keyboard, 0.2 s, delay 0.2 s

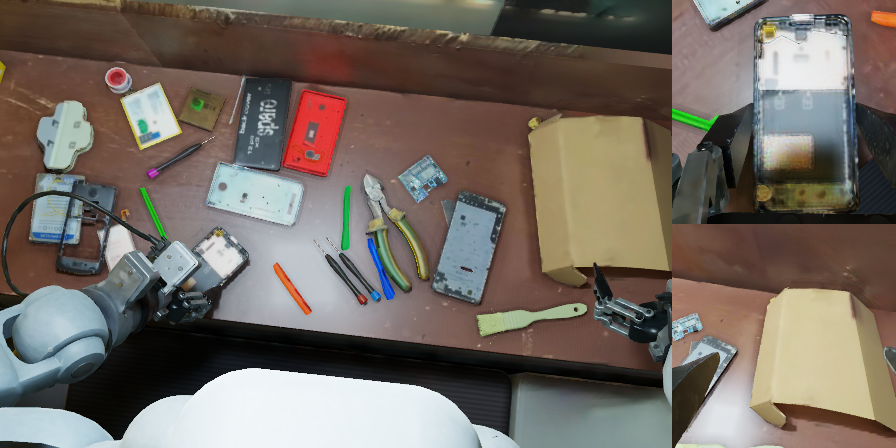R 354 1066 166, -12 59 80, 99 -1 15, 101. L -184 1231 171, 37 86 35, 70 -1 -71, 63. Camera 1265, 0 98 19, 100 0 0

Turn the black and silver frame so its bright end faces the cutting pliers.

L> d1 f3 e8 x41
